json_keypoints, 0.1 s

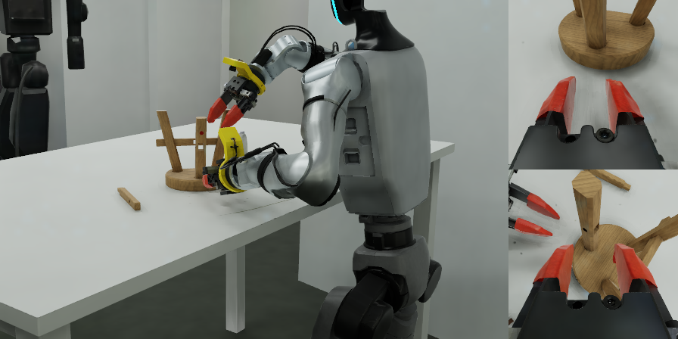R 303 50 138, 23 70 -68, 97 -14 19, 35. L 260 121 36, 86 -39 -32, -42 -91 -1, 25. Camera -548 1095 352, 57 -79 -23, -81 -59 1
{"right": {"points": [275.2, -34.0, 219.7, 276.3, 53.4, 133.0, 329.6, 46.0, 143.5]}, "left": {"points": [156.3, 168.1, 74.1, 250.6, 100.4, 36.0, 269.5, 141.7, 36.4]}}

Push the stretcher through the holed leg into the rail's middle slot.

{"right": {"points": [217.6, -55.7, 210.3, 239.2, 41.1, 137.2, 291.0, 23.4, 150.7]}, "left": {"points": [175.7, 223.3, 84.2, 266.5, 154.8, 39.8, 286.0, 195.4, 39.9]}}
